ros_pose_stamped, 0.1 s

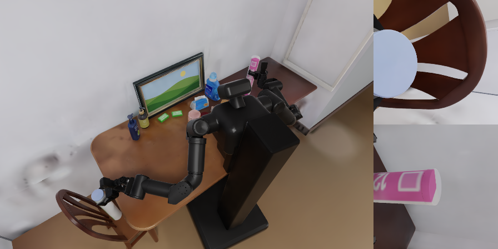R 517 -540 261, 88 -40 -25, -42 -91 0, 107. L 2 828 128, 7 88 -47, 100 -8 0, 65. Camera -600 533 1359, 58 -24 -78, -38 -92 0
right_pose: {position: {x: 0.5171, y: -0.5399, z: 0.2613}, orientation: {x: 0.772, y: -0.168, z: 0.599, w: 0.130}}
right_gripper: {position: 0.1066}
left_pose: {position: {x: 0.0023, y: 0.8281, z: 0.1276}, orientation: {x: -0.631, y: -0.580, z: -0.378, w: 0.351}}
left_gripper: {position: 0.0654}

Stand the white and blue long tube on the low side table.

right_pose: {position: {x: 0.5171, y: -0.5399, z: 0.2612}, orientation: {x: 0.773, y: -0.168, z: 0.598, w: 0.131}}
left_pose: {position: {x: 0.0001, y: 0.8297, z: 0.1915}, orientation: {x: -0.646, y: -0.559, z: -0.391, w: 0.342}}
left_gripper: {position: 0.0248}
